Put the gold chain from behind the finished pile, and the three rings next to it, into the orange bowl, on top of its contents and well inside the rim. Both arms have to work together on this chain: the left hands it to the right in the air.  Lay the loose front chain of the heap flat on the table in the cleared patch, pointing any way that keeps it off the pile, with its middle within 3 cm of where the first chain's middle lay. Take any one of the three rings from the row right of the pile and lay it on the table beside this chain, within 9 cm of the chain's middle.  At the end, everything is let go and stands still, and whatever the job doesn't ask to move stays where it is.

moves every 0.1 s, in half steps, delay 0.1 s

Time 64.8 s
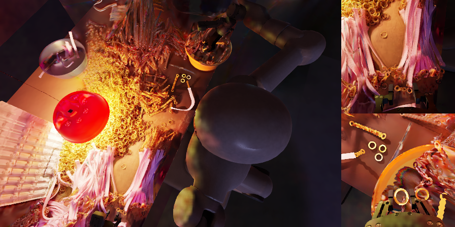C570 R558710434458591495490500599029e624629368 L438712210513582556598499479035e499623157

R521514522499506498490
R521518522
R521518522500504500490
R515514517500504500490
R512512512
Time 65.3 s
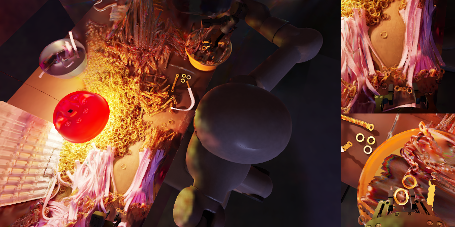C570 R563713439458591497494500600029e622629370 L438712210513582556598499479035e499623157

R506512506499502498490e491490508
R502514503e489490509
R507518503
R505516504
R503516501
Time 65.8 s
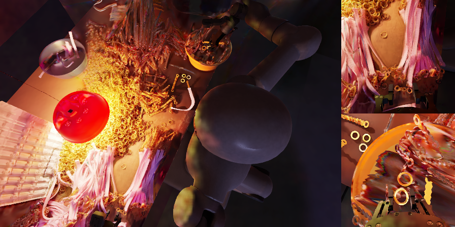C570 R564715441459591498496500600029e620629372 L438712210513582556598499479035e499623157

R502516499
R501510497500500500514
R501506497500500500514
R501504497498500501511
hold
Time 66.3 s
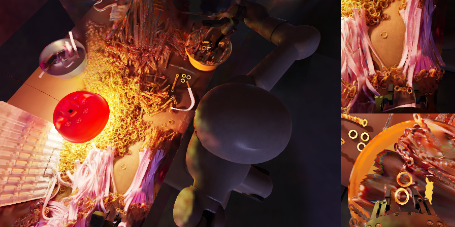C570 R564717441458591498496501600041e620629372 L438712210513582556598499479035e499623157

hold
hold
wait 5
R500484500
R500468500
R487460487502498499500
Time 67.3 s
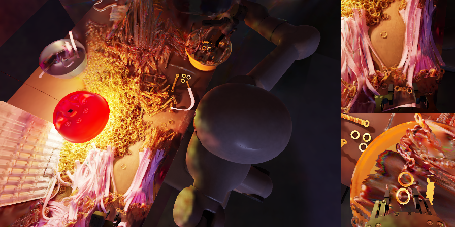C570 R564714441458591497495501600041e620628372 L438712210513582556598499479035e499623157

R471464468502494499500
R460476454501490502500
R457488449501490502500
R454494448500490500500e504480491
R451494448500490500500e500482493
